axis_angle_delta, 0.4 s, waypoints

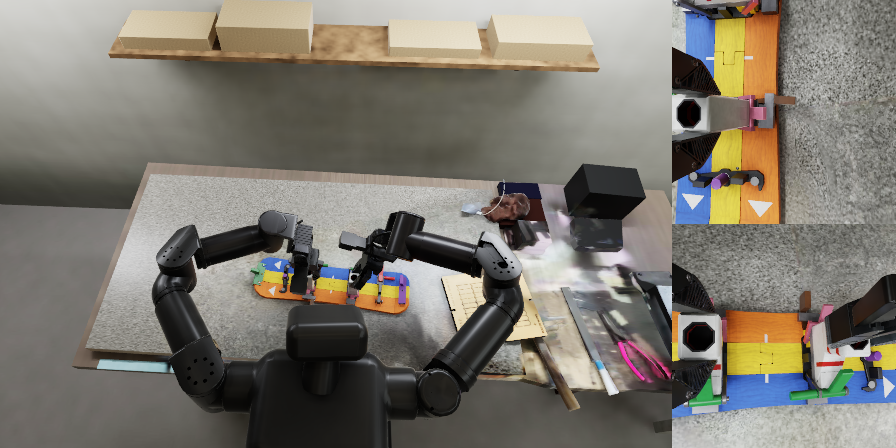R 403 -74 111, -10 35 -93, 99 -8 -14, 40. L 414 80 112, 6 0 -100, 6 100 0, 33. Camera -151 -37 1344, 53 2 -85, 5 -100 0

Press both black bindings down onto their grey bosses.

right position: -0.1 0.0 1.2; rotation: 0.03 0.63 -0.78 0.7; gripper: 0.0
left position: -0.1 0.1 1.3; rotation: -0.05 0.24 -0.97 1.2; gripper: 0.0
